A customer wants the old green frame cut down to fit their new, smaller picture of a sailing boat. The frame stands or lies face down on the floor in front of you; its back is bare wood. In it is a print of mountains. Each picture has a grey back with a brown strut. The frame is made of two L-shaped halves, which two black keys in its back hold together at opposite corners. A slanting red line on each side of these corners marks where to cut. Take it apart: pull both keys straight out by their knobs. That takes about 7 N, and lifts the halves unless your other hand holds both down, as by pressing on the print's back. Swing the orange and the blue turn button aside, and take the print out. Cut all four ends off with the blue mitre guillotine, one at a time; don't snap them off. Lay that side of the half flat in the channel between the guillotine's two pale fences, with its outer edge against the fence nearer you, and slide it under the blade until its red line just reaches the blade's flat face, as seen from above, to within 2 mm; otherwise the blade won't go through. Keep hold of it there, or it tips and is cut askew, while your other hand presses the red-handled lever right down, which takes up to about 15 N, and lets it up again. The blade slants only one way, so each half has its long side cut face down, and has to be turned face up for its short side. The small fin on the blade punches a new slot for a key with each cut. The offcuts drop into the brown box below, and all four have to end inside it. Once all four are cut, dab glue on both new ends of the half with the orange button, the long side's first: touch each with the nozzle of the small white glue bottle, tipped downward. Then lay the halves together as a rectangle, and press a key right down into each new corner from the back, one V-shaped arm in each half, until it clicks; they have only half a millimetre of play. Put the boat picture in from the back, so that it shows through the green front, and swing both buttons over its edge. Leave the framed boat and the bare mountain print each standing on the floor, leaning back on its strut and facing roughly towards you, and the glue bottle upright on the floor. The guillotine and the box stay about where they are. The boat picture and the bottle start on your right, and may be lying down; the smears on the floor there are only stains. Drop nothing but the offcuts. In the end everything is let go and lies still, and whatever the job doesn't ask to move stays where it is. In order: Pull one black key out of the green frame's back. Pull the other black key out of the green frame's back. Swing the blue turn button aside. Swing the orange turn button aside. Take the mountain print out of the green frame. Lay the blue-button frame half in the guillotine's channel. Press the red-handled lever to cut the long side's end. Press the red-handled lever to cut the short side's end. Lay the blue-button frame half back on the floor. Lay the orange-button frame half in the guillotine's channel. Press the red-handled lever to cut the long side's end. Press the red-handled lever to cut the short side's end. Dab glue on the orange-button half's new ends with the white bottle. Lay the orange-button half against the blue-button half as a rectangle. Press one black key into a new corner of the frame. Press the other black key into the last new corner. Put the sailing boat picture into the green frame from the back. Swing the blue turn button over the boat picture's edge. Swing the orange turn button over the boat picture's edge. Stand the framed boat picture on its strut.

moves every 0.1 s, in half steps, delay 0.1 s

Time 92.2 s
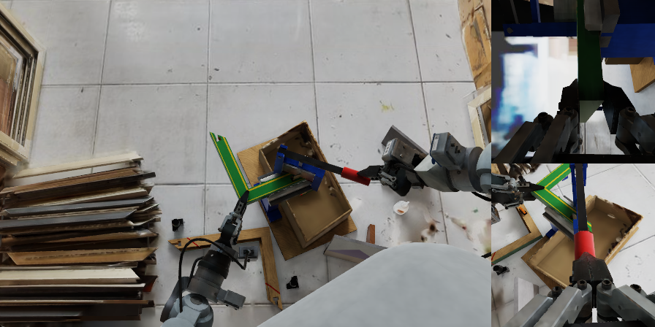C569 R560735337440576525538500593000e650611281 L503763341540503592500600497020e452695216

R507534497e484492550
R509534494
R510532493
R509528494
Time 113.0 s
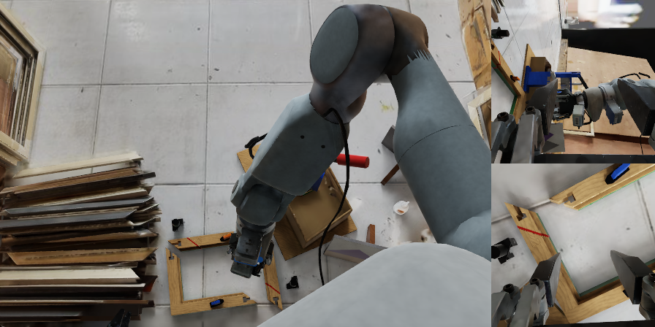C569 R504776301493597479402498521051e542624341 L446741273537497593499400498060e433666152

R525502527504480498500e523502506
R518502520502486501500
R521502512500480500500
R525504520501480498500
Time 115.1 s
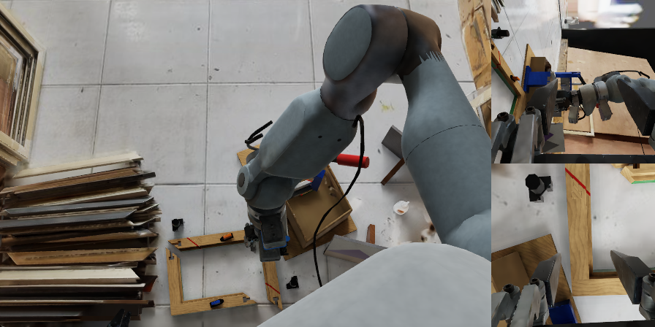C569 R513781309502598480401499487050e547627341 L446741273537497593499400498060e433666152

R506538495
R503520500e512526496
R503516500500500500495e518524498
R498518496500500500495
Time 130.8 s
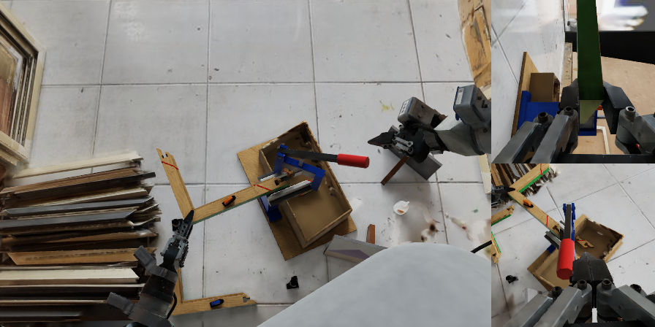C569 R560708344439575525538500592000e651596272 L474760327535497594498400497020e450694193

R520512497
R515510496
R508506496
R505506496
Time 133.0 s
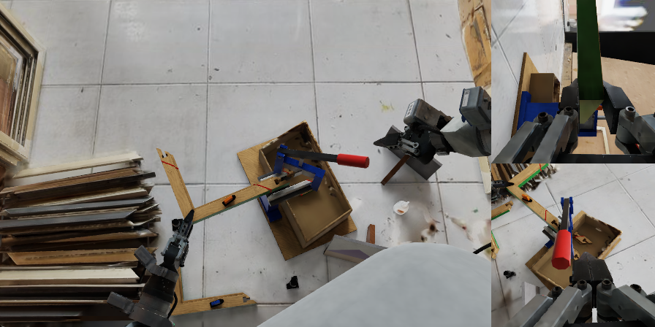C569 R562709344440576525538500592000e651596272 L474760328534497594498400497020e452695195

L537524514
L543520516
L543514516
L543508518
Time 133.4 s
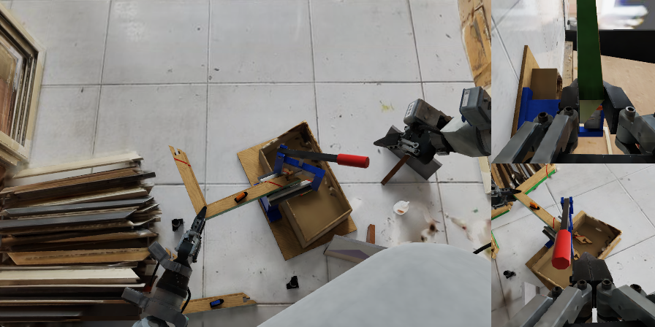C569 R562709344440576525538500592000e651596272 L482764331534496594498400497020e456696199

L543506518
L527502510
L521502508e495500507
L523504509e494500508
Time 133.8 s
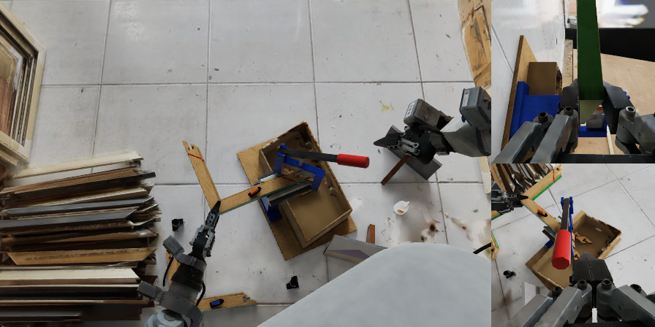C569 R562709344440576525538500592000e651596272 L488764334534497594498400497020e459697202

L526502511
L520502507
L512502504
L512504504
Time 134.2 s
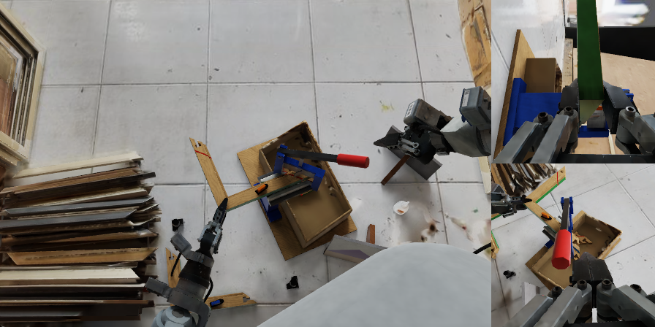C569 R562709344440576525538500592000e651596272 L492764336534496594498400497020e459697203

L515504503
L517504504e494498508
L510504503e488498506
L504506501
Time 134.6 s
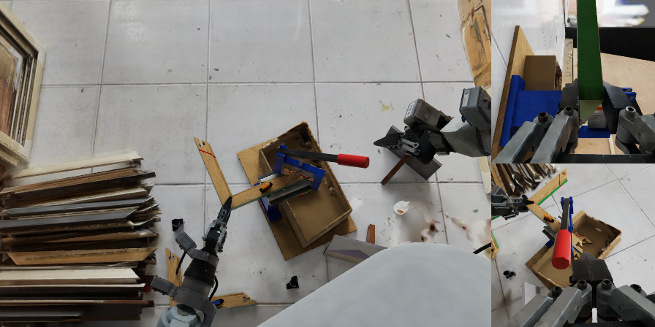C569 R562709344440576525538500592000e651596272 L495764337534496594498400497020e459697205

L500508500
L500506500
L503500500
hold
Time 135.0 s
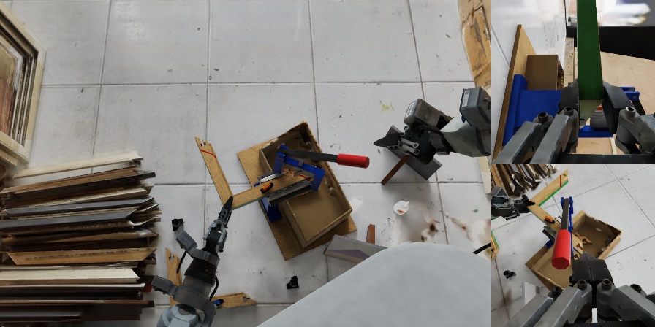C569 R562709344440576525538500592000e651596272 L495765337534497594498400497020e459697206

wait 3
L498504496
L495506497
L495506497
L498504499
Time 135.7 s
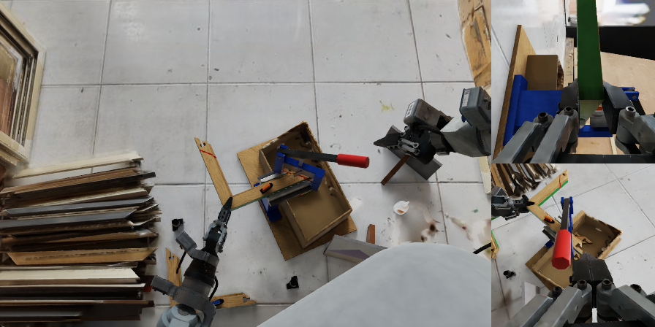C569 R562709344440576525538500592000e651596272 L494766336534497594498400497020e459697206

hold
hold
R484508491
R467516481
R454520472
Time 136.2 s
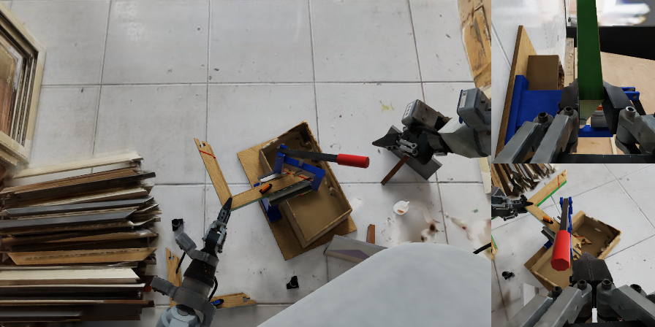C569 R560711343440576525539500592000e650596274 L494766337534497594498400497020e459697206

R454522472
R477530481
R499538487
R520552492
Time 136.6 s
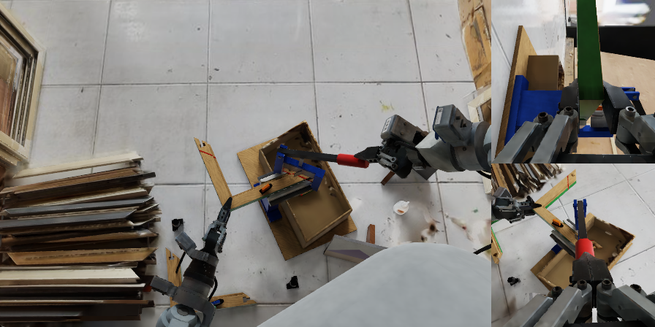C569 R554715340439576525538500593000e650598279 L494766337534497594498400497020e459697206

R527560490
R531566488
R527566490
R521566491
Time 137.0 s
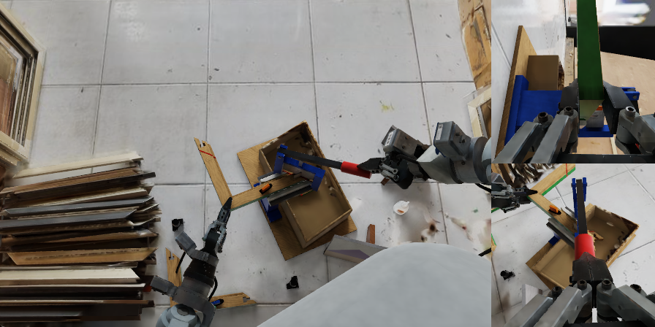C569 R557727339438575525538500593000e648601286 L494766337534497594498400497020e459697206

R524566490
R517542493
R511534495
R507532497
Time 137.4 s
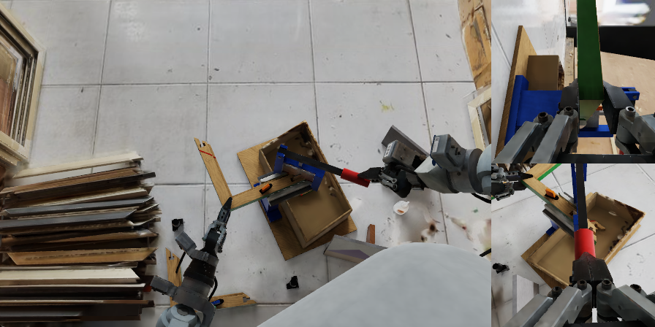C569 R560736337439576525538500593000e646604293 L494766337534497594498400497020e459697206

R504530498
R504526498
R504522498
R503518500
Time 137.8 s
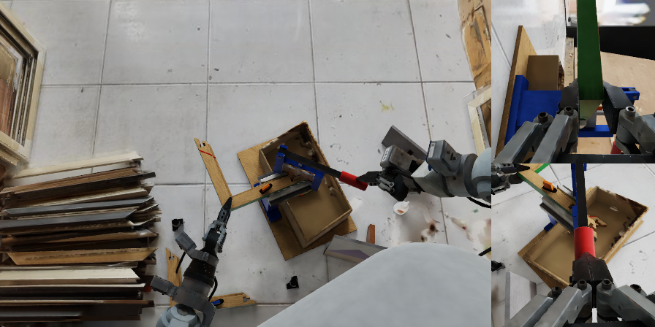C569 R560741337439575525538500593000e644607296 L494766337534497594498400497020e459697206

R503516500
R503518500
R503518500
R503514500
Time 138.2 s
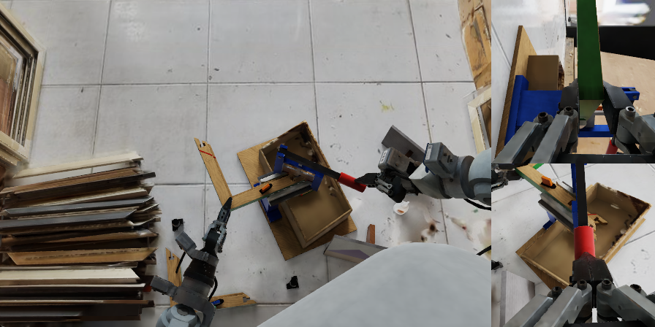C569 R560744337439576525538500593000e643608299 L494766337534497594498400497020e459697206

R504508498
R504504498
R504504498
R504504498
